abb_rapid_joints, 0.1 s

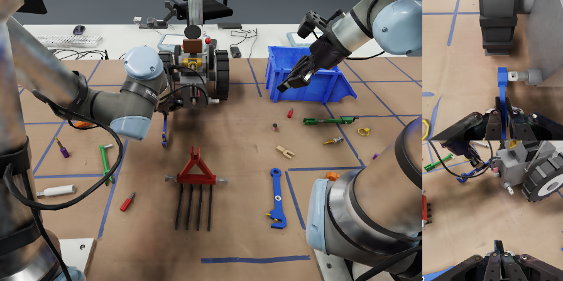R joints 70 -104 131 -119 -55 -88, 432 -228 206, 22 54 -82, 93 -37 0, 0. L joints -108 -114 -129 5 99 -15, 525 109 63, 56 -1 -83, 0 -100 1, 8. Camera -127 -1 562, 71 -5 -70, -5 -100 1
T_ROB_R: MoveAbsJ [69.7,-104.2,131.1,-119.1,-55.0,-87.5], vmax, fine, tool0;
T_ROB_R: g_MoveTo 0.4;
T_ROB_L: MoveAbsJ [-107.6,-114.2,-128.6,5.1,99.4,-14.5], vmax, fine, tool0;
T_ROB_L: g_MoveTo 8.1;

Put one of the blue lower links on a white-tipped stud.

T_ROB_R: g_MoveTo 0.0;
T_ROB_L: MoveAbsJ [-108.0,-114.2,-128.3,4.9,99.7,-14.9], vmax, fine, tool0;
T_ROB_L: g_MoveTo 0.2;
